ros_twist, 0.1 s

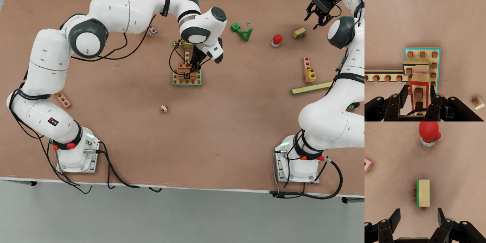R 714 -669 76, -14 22 -97, 85 52 -1, 71. L 382 -16 113, -1 25 -97, -100 -3 0, 45. Camera -307 -3 1138, 36 2 -93, 5 -100 -1

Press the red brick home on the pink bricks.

right_twist: {linear: {x: 0.000, y: 0.000, z: 0.000}, angular: {x: 0.00, y: 0.00, z: 0.00}}
right_gripper: {position: 0.071}
left_twist: {linear: {x: 0.001, y: 0.039, z: 0.000}, angular: {x: 0.00, y: 0.00, z: 0.00}}
left_gripper: {position: 0.044}
